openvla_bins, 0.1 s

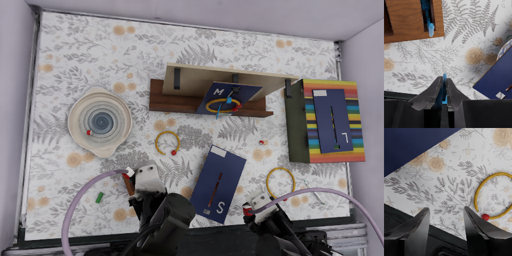R 188 224 583, -25 -38 89, 79 -62 -4, 36. L -81 182 531, -14 -31 94, 96 -28 5, 4. Camera 702, 19 -12 -97

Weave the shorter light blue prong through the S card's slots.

118 131 123 133 128 129 101 133 127 131 121 133 127 2
